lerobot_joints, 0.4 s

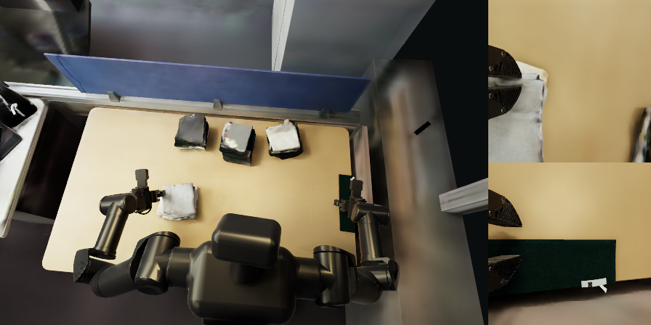R joints 3 -42 2 -83 -41 56 3, 361 -479 24, 34 -1 -94, -4 -100 0, 36. L joints 20 49 9 -99 71 55 14, 322 434 81, 37 -8 -93, 15 -98 15, 9. Camera 16 7 1424, 35 2 -94, 8 -100 1
{"right_j1.pos": 2.6, "right_j2.pos": -42.0, "right_j3.pos": 1.9, "right_j4.pos": -82.7, "right_j5.pos": -40.8, "right_j6.pos": 55.6, "right_j7.pos": 2.5, "right_grip.pos": 34, "left_j1.pos": 20.2, "left_j2.pos": 48.6, "left_j3.pos": 9.3, "left_j4.pos": -99.4, "left_j5.pos": 70.9, "left_j6.pos": 55.0, "left_j7.pos": 14.0, "left_grip.pos": 9}

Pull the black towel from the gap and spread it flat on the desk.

{"right_j1.pos": 1.7, "right_j2.pos": -41.4, "right_j3.pos": 3.2, "right_j4.pos": -80.4, "right_j5.pos": -39.6, "right_j6.pos": 53.8, "right_j7.pos": 3.4, "right_grip.pos": 34, "left_j1.pos": 20.2, "left_j2.pos": 48.6, "left_j3.pos": 9.3, "left_j4.pos": -99.4, "left_j5.pos": 70.9, "left_j6.pos": 55.0, "left_j7.pos": 14.0, "left_grip.pos": 0}
